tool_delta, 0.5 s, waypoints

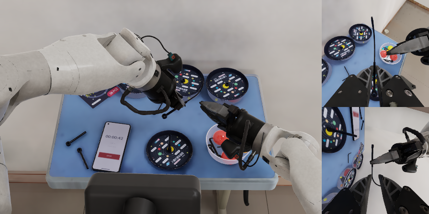R 113 826 656, -79 5 62, -19 -97 -16, 19. L 48 836 666, 54 83 14, 49 -17 -86, 4. Camera 976, 0 79 62, 100 0 0

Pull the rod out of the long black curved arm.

R501497507500500500501 L501500499500500500496
